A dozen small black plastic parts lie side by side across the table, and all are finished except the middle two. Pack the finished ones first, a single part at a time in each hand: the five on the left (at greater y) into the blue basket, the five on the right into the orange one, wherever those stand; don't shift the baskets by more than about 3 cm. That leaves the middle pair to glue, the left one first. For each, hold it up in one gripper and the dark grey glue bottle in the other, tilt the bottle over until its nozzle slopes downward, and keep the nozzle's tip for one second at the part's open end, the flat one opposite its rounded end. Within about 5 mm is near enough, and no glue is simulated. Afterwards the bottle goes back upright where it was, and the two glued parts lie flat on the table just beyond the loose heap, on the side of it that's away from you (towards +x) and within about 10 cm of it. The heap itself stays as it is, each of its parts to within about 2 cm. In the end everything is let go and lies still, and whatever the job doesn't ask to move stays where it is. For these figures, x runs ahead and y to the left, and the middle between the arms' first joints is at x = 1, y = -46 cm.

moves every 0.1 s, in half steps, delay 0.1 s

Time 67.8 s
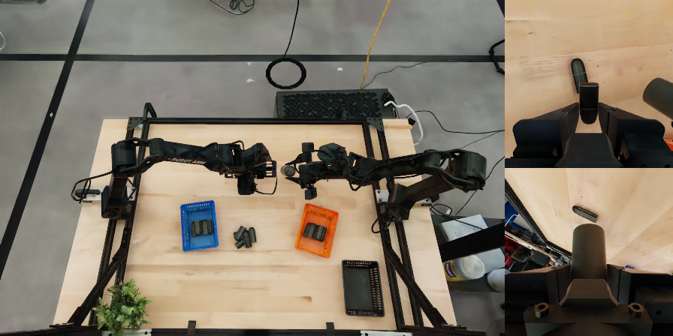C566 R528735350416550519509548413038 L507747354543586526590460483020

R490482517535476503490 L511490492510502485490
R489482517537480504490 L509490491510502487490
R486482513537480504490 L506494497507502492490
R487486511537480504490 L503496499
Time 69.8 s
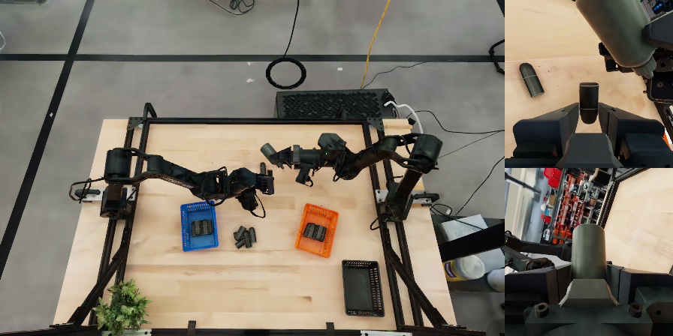C566 R514724359401513505514593533038 L517741347575551543566436460020

R486492501540494511490 L510492490511502483490
R484492500540494511490 L510492490511502483490
R485494498530496508490 L512490491513500484490
R486494501520498504490 L510494490511500488490
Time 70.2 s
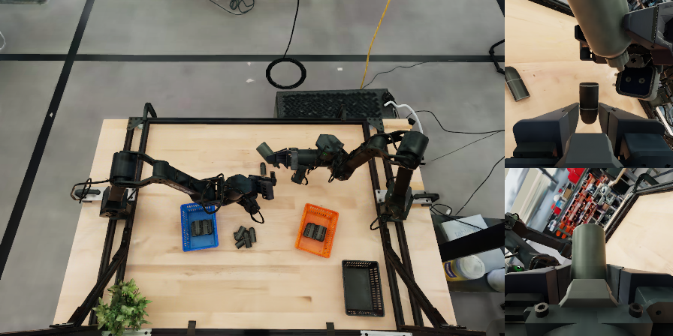C566 R510722359400506503506582557038 L519740345580538546558433454020

R488496500512500502490 L507496492508500490490
R490496501511500504490 L506496494507500492490
R490496501511500504490 L506494494507500492490
R490498501510500503490 L506496494505500491490
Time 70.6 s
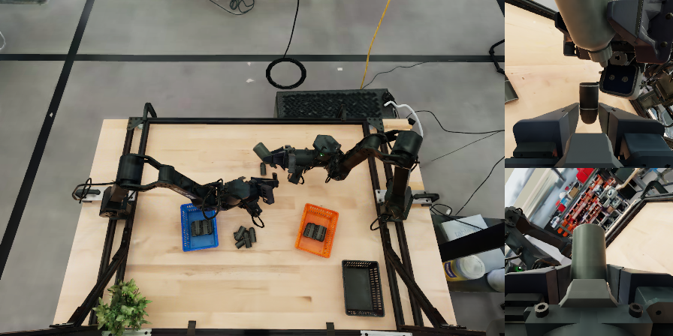C566 R508721359400503502503577564038 L521738343583530547553432450020

R491498500508498502490 L506494494507500492490
R494498499 L505496496504500493490
hold
hold
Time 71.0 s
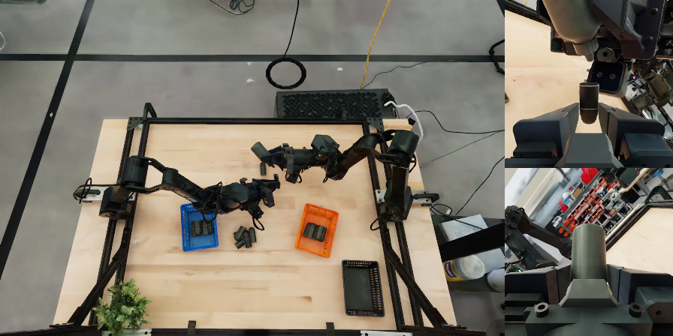C566 R506721359400501501502574568038 L522737342585524548550431447020

hold
hold
R501506494
R502512488
R504516489
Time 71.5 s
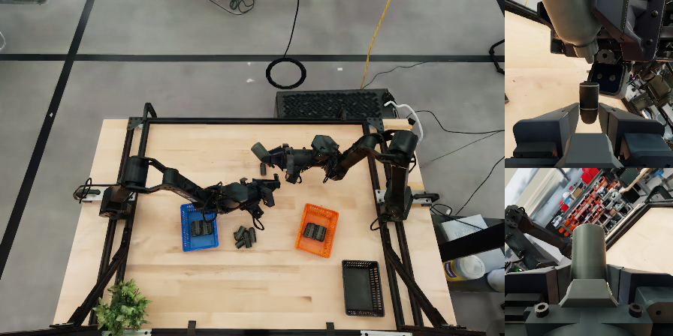C566 R506721358400501501502574568038 L522737342585524548549431447020

R504510493
R503508495
R502508492
R502510492
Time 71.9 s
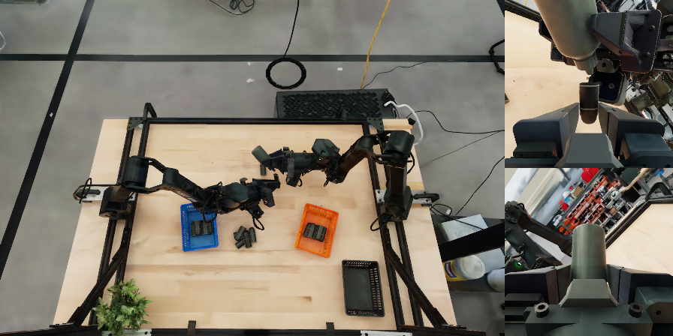C566 R507723357400501501502574568038 L522738342585524548549431447020

R502508492
R503506495
R504508493
R502504497
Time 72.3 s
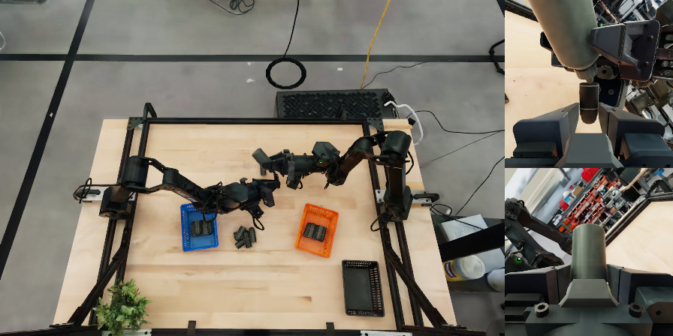C566 R507725355400501501502574568038 L522738342585524548549431447019

hold
hold
hold
hold
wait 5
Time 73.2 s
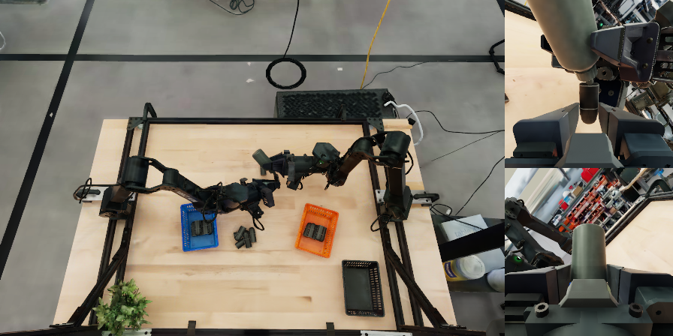C566 R508725355400501501502574568038 L522738342585524548549431447019

hold
hold
hold
hold
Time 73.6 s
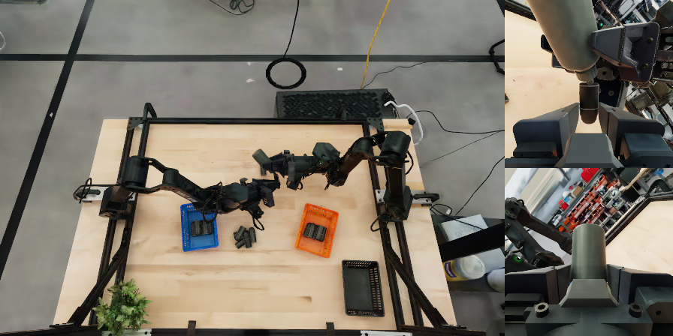C566 R508725355400501501502574568038 L522738342585524548549431447019

hold
hold
hold
hold
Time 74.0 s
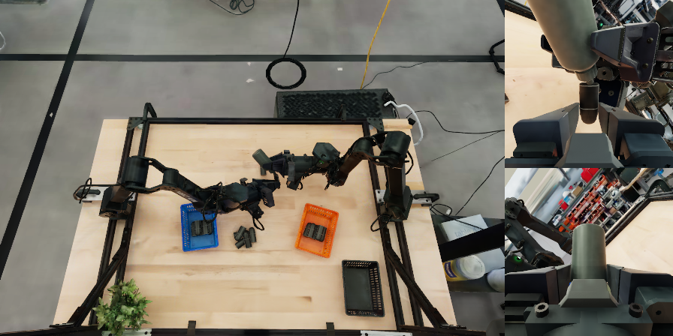C566 R508725355400501501502574568038 L522738342585524548549431447019

hold
R499486513 L489508487485496506490
R499476527497502498490 L480518475471494511490
R510474528482504495490 L479518472463492514490
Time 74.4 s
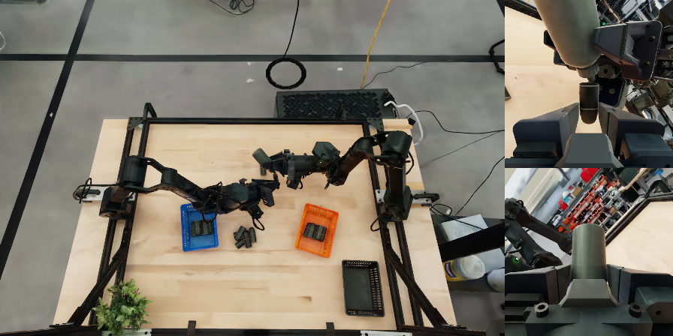C566 R508724356400502501502574567038 L521738341583529548552429452019

R523480520469508490490 L484516480463492514490
R528490511462508486490 L489510483463490514490
R529498505462510486490 L487512482462490515490
R530502503464512487490 L489510483463488514490
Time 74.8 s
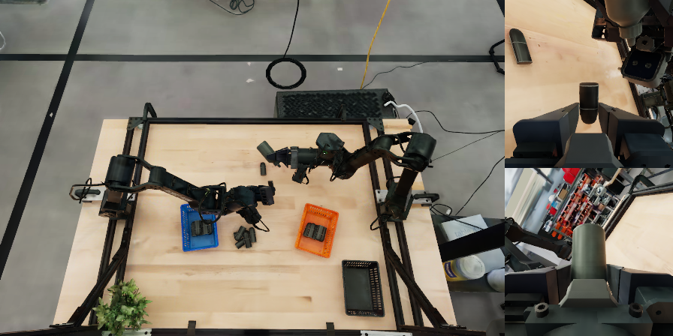C566 R512721360401510506512585551038 L517741336576548544562425476019

R531502501463512489490 L486514483464486515490
R530500500462514490490 L486512483466484516490
R530500500463514489490 L487510482466484516490
R530502500463516489490 L488510480466484516490
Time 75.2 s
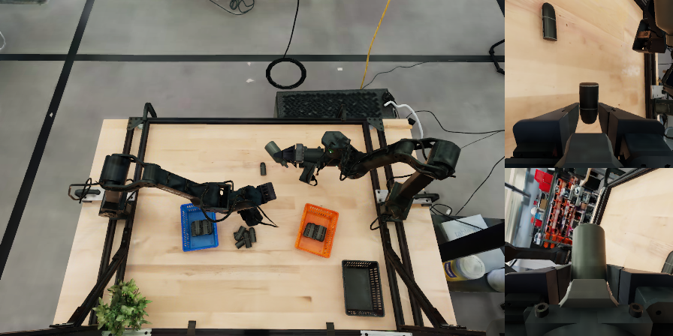C566 R518722360403521511523594526038 L514743333565565539570429501019

R531502501462518490490 L487510482468482517490
R528502499465516492490 L486514483469480519490
R526500498470516492490 L485516482469478519490
R525500500472514493490 L485512482470478517490
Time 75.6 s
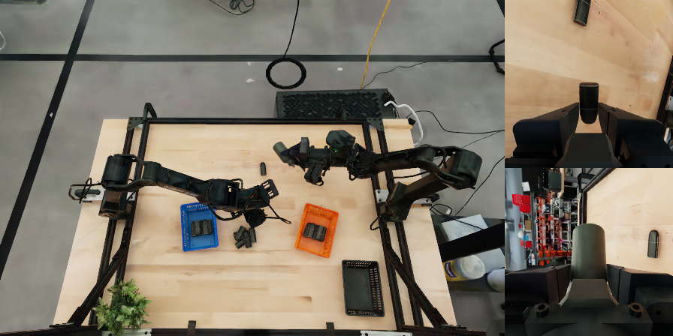C566 R525723359407531516532595500038 L512745330552579531576440526019

R525502500472516493490 L483512481470478520490
R524500502473518494490 L487510482473476519490
R523498499472518496490 L486512483473476519490
R527500501469520494490 L486512483476478519490
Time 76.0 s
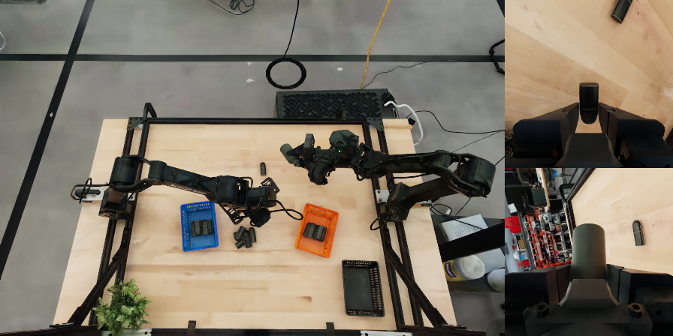C566 R530724359411540521536591479038 L509747326537590523576457549019

R530500500467522493490 L486512483479480518490
R530500500466524495490 L488510484480480519490
R530500500468526496490 L489510487482478520490
R530498500470526497490 L487510486482478520490
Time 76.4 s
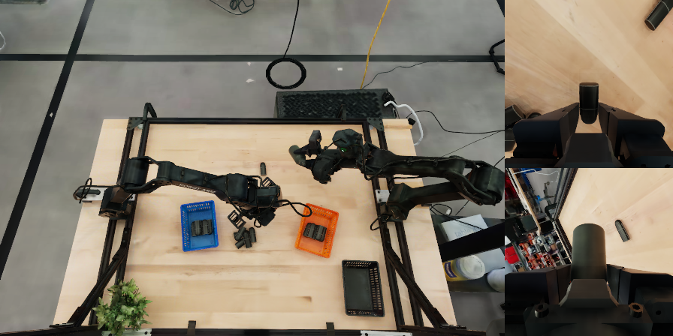C566 R536724359417549525534582454038 L506748323522596514571474565019

R531500501471526495490 L490510485483478518490
R531500501470528497490 L489512487485478519490
R532500500470528497490 L487514486485478519490
R528500499472528496490 L486520483488480518490
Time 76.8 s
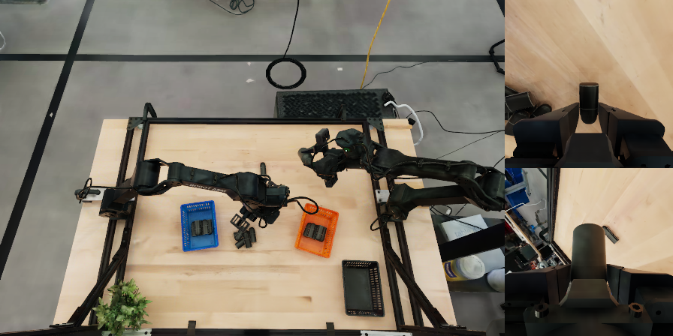C566 R543725358424557530526569433038 L504750321508599506562490578019

R525500500476524498490 L486526483489484517490
R519500499482520499490 L489522487492488514490
R514498499488514500490 L494520490496494507490
R510496499491510500490 L497518496
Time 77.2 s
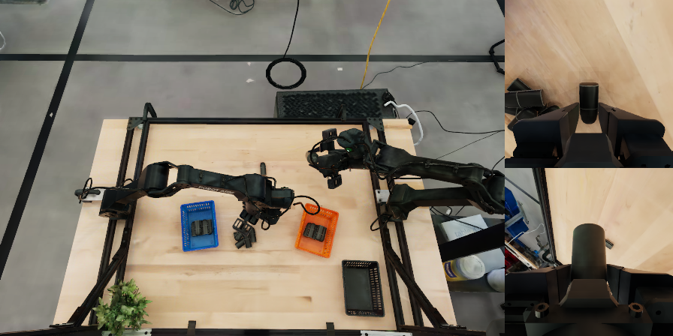C566 R547725357430564533516558420038 L502754318498600500553501585020

R511500501494508499490 L499516497
R508498502496508500490 L498514499
R506498501496506500490 L499514497
R506496501495506502490 L499512497
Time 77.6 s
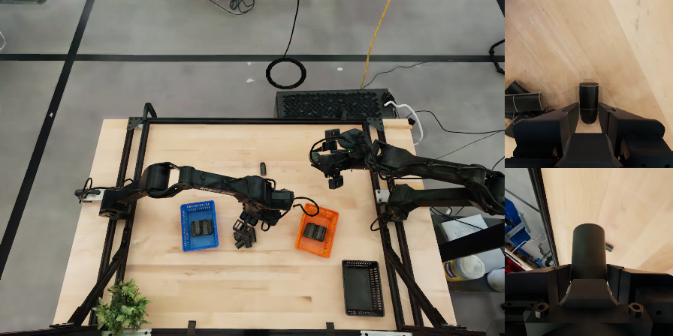C566 R549725357433566534512555417038 L502757318498600500553501585020

R506498501496506500490 L499512497
R506496501497506501490 L497512496
R502496501 L498506499
L499502497
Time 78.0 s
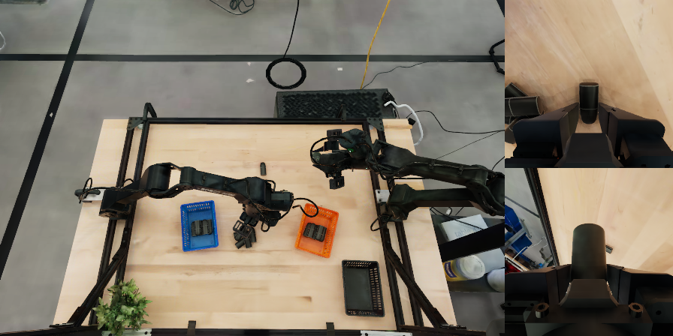C566 R551725357434567535509553416038 L502759318498600500553501585020

hold
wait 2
L499502497500500500515
L498502499500500500515
L498502499500500500512
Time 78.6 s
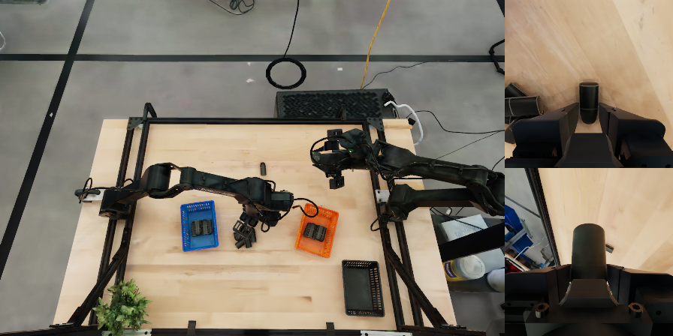C566 R550725357434566535508553416038 L502759318498600500553501585026

hold
hold
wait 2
L498480503
L499462506
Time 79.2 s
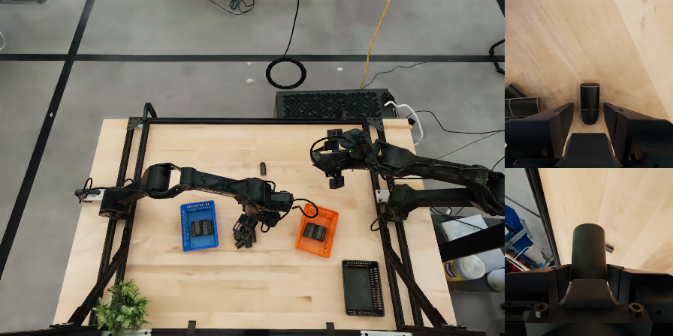C566 R550725357434566535508553416038 L502759318498600500553501585032

L504448525500488500500
L505446540498476499500
L507460541499464497500
L507478529499460497500
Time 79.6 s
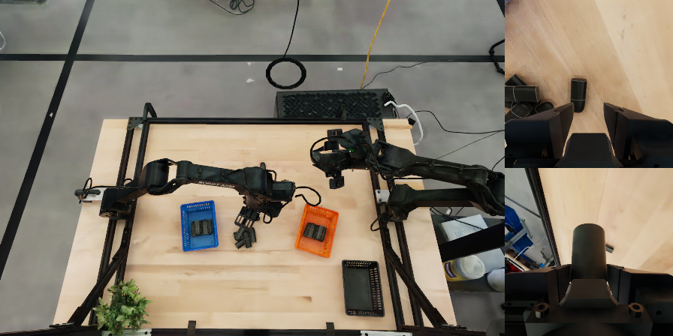C566 R550725357434566535508553416038 L502749323498600500544501590032

L505486524497460496500
L505490528497458496500
L504492530497458496500
L505492528499458497500
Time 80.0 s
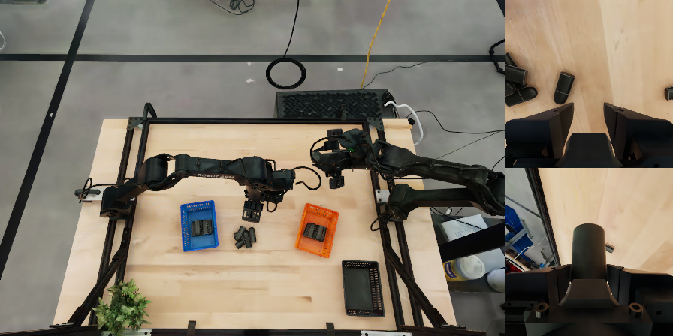C566 R550725357434566535508553416038 L504747328500600499517501599032

L506494531498458499500
L506496531497458498500
L506498531497458496500
L505500528497458496500
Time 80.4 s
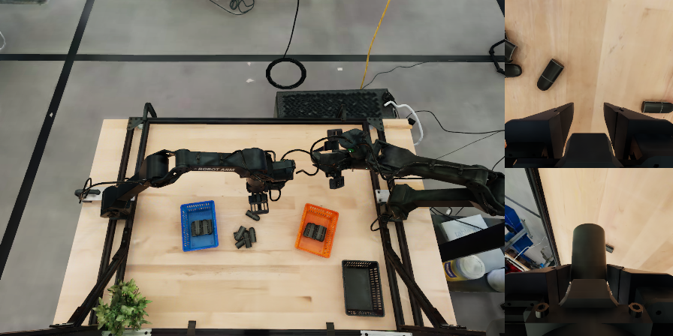C566 R550725357434566535508553416038 L505745335502600499488501599032

L507500529497458496500
L505502528495460497500
L506502531495460497500
L504504530497458498500
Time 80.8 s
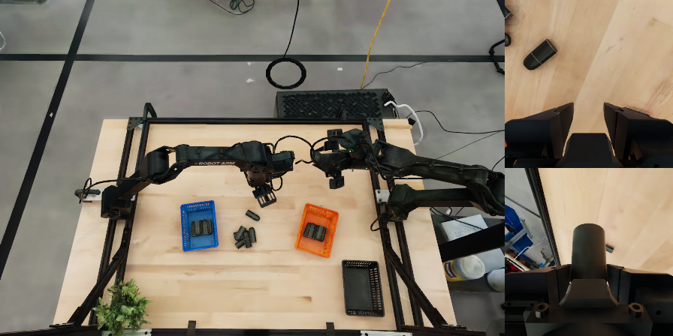C566 R550725357434566535508553416038 L506746340505600499460503592032

L506504531497458496500
L507504529497460496500
L507504529495460497500
L505504528495458497500
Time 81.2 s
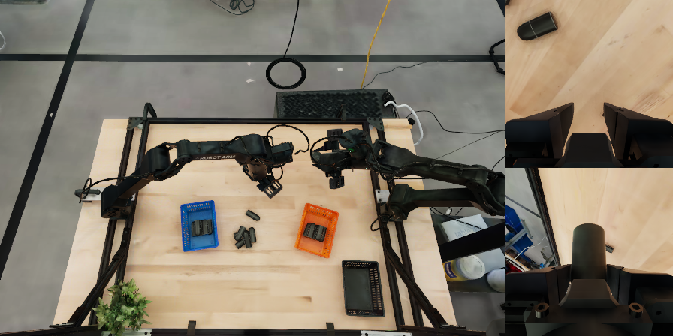C566 R550725357434566535508553416038 L507746346507600499436505577032

L507502529495458497500
L506502531495458497500
L506504531495460497500
L507504529495460497500
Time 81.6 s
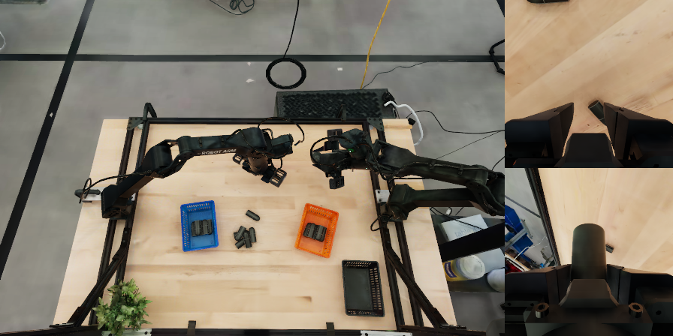C566 R550725357434566535508553416038 L508747352509600500417508555032

L506502526494460494500
L507502529494458494500
L507502529493458496500
L506500531495460497500
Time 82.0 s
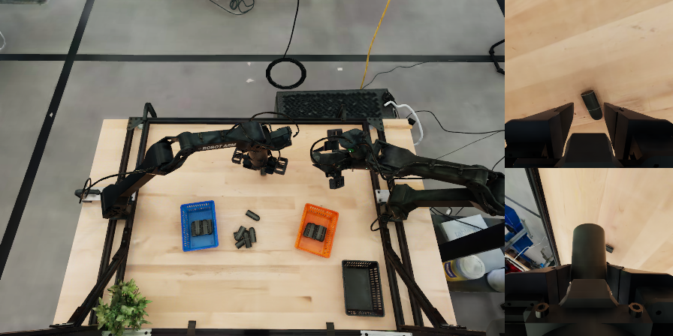C566 R550725357434566535508553416038 L509748358512599500405512529032

L506504526495464497500
L503506523495468497500
L503508520495474497500
L503506511497486498500
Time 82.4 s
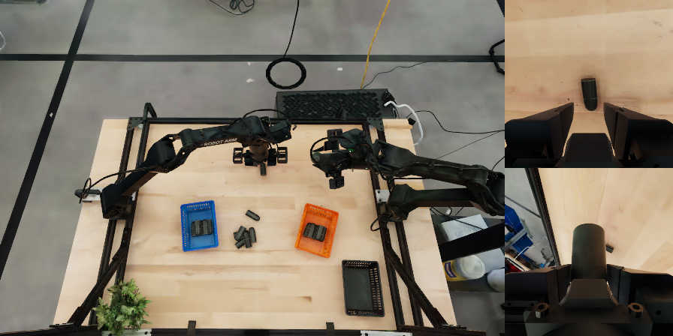C566 R550725357434566535508553416038 L509749363514599500401514505032

L502506505498492499500
L501510503
L501510503500496500500
L502510505500494500500
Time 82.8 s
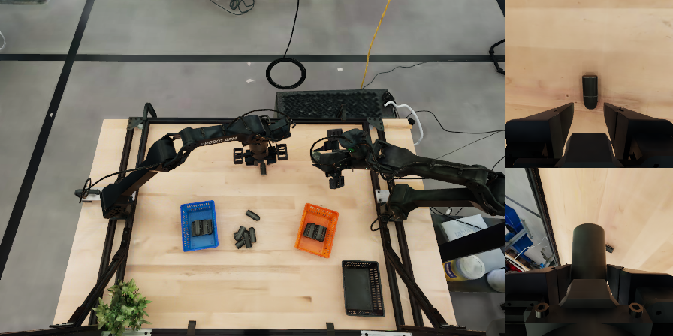C566 R550725357434566535508553416038 L509750364514599500401514499032

L501510503500494500500
L501510503500496500500
L499506502
hold
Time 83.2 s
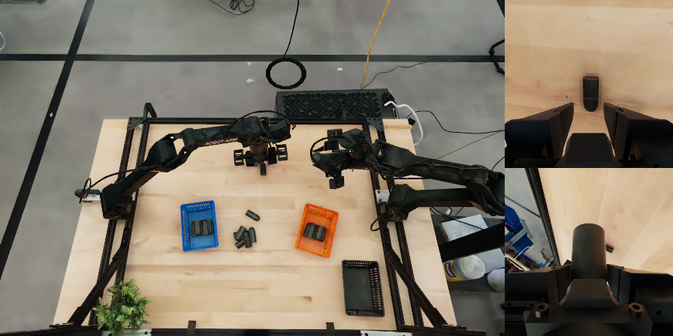C566 R550725357434566535508553416038 L510752365515599500401515496032

hold
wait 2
L501510503
L502518501
L502520501
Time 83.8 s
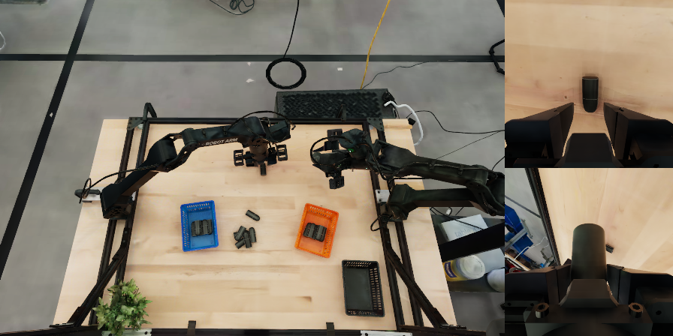C566 R550725357434566535508553416038 L510753365515599500401515496032

L500518500
L500514500
L500512500
L500510500
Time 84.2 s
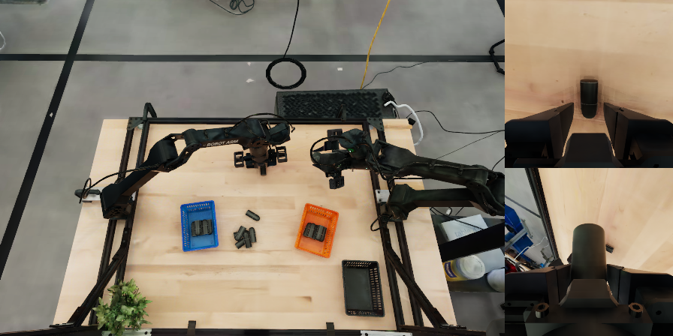C566 R550725357434566535508553416038 L510756365514599500401514496032

L500510500
L502510501
L502506501
hold
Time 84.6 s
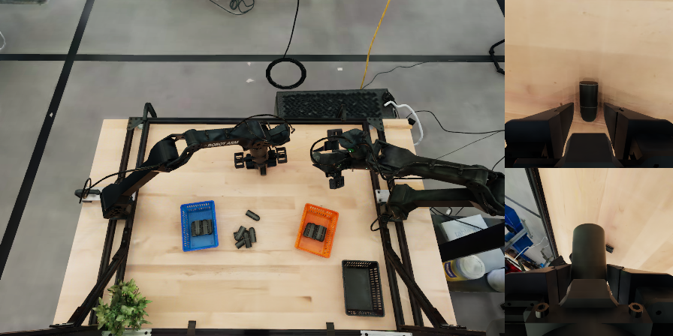C566 R550725357434566535508553416038 L510758365514599500401514496032

hold
hold
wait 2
L501502498498500499467
L499502497498500499467
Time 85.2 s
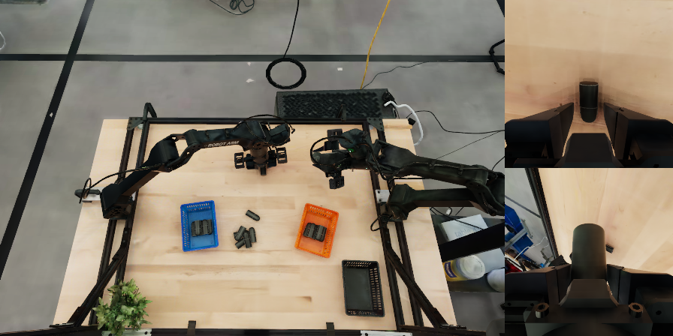C566 R550725357434566535508553416038 L510758365514599500401514495026

L499500502500498500480
L500500500500498500481
L500500500500500500481
L499500502500500500481
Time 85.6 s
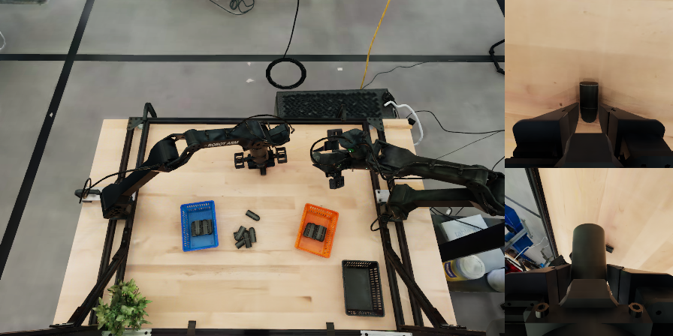C566 R550725357434566535508553416038 L510758365515599500401515495020

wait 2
R491500500504492500490 L499480497504512497490
R481500501511484501490 L501458494508524493490
R479502500515482502490 L504460493514532492490
R482500499515484502490 L504476493515536490490
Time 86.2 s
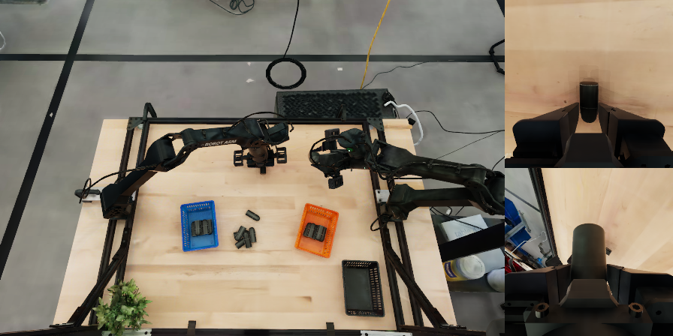C566 R548725357431564534513557419038 L510754364518598502402518505020

R485500498513484501490 L503490495517536491490
R486498501515484502490 L503488495517536491490
R484498500515484502490 L504490493518536492490
R486500501515486502490 L504492493518536492490
